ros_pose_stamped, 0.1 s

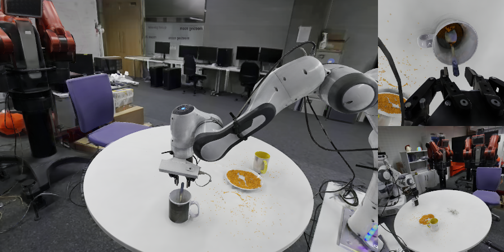R 630 324 128, 8 -16 -98, 90 43 1, 39. Camera 188 892 677, 55 -74 -38, -79 -62 5
pose: {position: {x: 0.6295, y: 0.3239, z: 0.1276}, orientation: {x: 0.530, y: 0.843, z: -0.045, w: 0.078}}
gripper: {position: 0.0394}

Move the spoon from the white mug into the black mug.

pose: {position: {x: 0.6288, y: 0.3225, z: 0.1513}, orientation: {x: 0.530, y: 0.844, z: -0.042, w: 0.068}}
gripper: {position: 0.0461}
